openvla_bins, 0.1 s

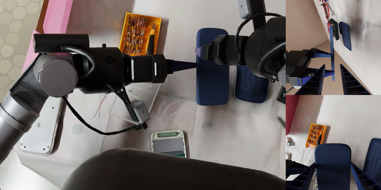R 154 -96 762, -37 -21 91, 93 -3 37, 81. L 97 -61 748, 93 -2 37, -38 -7 92, 37. Camera 852, 0 -27 -96

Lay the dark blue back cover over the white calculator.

125 134 129 126 130 127 171 116 124 123 129 125 128 93
